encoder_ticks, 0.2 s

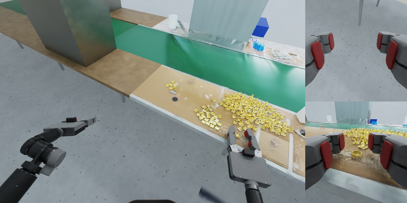R joints -116 72 -136 68 -113 -75 -39, 478 -460 35, 96 -25 -8, -25 -97 0, 62. L joints -87 -92 109 -93 22 46 -29, 607 420 -53, 74 1 -68, 2 -100 0, 105. Torso joints 31. Base. Camera 80 -2 701, 67 0 -74, 0 -100 0
730,2866,497,2823,767,1191,1602,62,1055,1005,3283,994,2300,2576,1716,105,31,0,0,2048

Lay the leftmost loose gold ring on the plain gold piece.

696,2848,493,2895,772,1187,1557,85,1055,1005,3283,994,2300,2576,1716,105,31,0,0,2048
